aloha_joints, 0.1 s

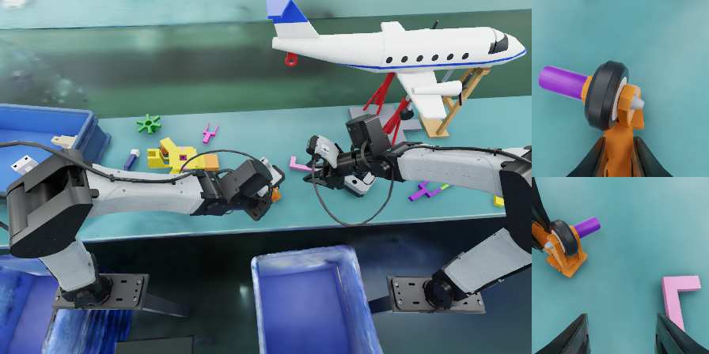R joints 32 97 50 -3 -33 -33, 293 -112 75, 17 75 -64, 97 -23 0, 43. L joints -62 109 64 -11 -8 -14, 233 7 35, 38 -43 -82, -72 -69 3, 17. Camera -85 -3 714, 49 1 -87, 1 -100 -1
[-1.085, 1.903, 1.115, -0.185, -0.131, -0.246, 0.18, 0.551, 1.694, 0.871, -0.054, -0.577, -0.577, 0.43]

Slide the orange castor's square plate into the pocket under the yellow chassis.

[-1.155, 1.869, 1.179, -0.237, -0.431, -0.483, 0.03, 0.551, 1.694, 0.871, -0.054, -0.577, -0.577, 0.44]
